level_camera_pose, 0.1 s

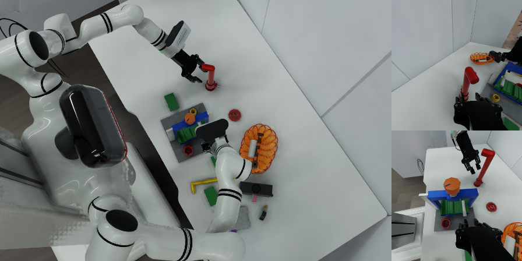R 44 1265 320, -17 88 45, 93 -1 36, 24. L 8 1258 553, 67 67 -32, -44 2 -90, 38. Camera 1347, -1 96 27, 100 1 0
R511816330483588545593499536024 L502814388567567468456502410038

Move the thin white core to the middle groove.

R510816330482587545593500537023 L503814389569566469458501409037
